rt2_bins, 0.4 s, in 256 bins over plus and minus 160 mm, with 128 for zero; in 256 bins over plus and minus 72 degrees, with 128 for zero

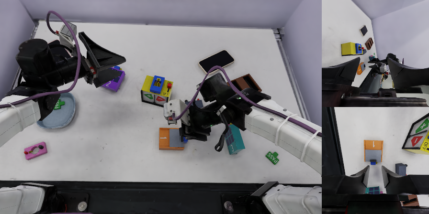R 219 -96 79, 1 57 -82, 100 2 2, 42. L 355 118 227, 58 -80 -16, -17 -31 93, 95. Camera -2 8 698, 44 -3 -90, 0 -100 3

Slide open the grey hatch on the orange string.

0 123 132 109 127 129 127 143 128 128 128 128 128 128 1
